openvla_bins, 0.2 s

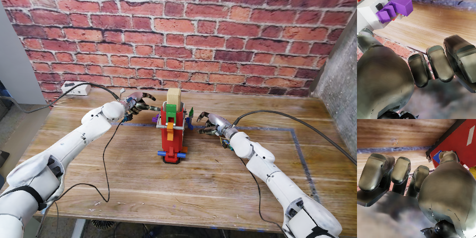R 90 33 1065, -74 23 63, -24 79 -57, 38, tips -2 -137 247, -1 -185 249, 12 -136 156, 36 -137 150, 50 -146 133. L -105 -54 1073, 75 39 54, -34 -47 81, 93, tips -54 120 230, -54 228 225, -16 150 130, 6 152 125, 21 163 111. Camera 880, 0 -68 -74

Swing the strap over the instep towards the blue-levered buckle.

119 131 134 128 128 128 105 128 128 128 128 128 128 128 128 128 128 128 128 128 128 128 141 129 127 128 128 128 254 128 128 128 128 128 128 128 128 128 128 128 128 128 128 128
